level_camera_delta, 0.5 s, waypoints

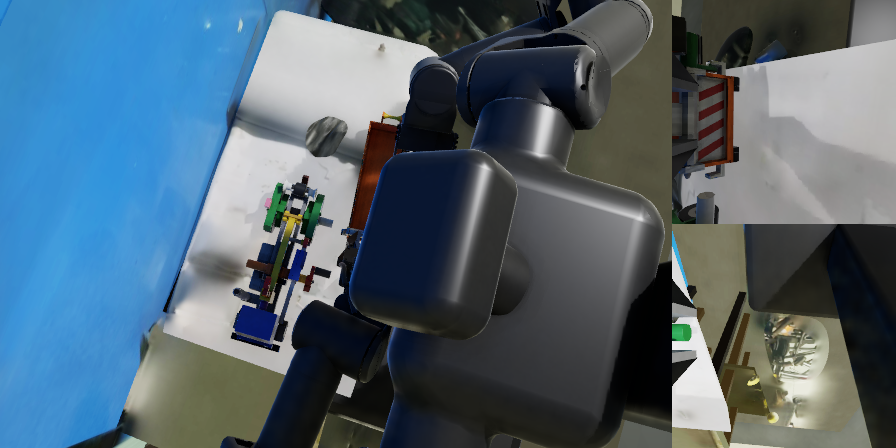R 126 1095 188, -12 73 -68, -14 -69 -71, 25. L 62 1085 177, 14 77 63, -98 1 21, 37. Camera 1150, 0 98 19, 100 0 0

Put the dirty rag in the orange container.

R501496506500500500501 L498491503501499501502
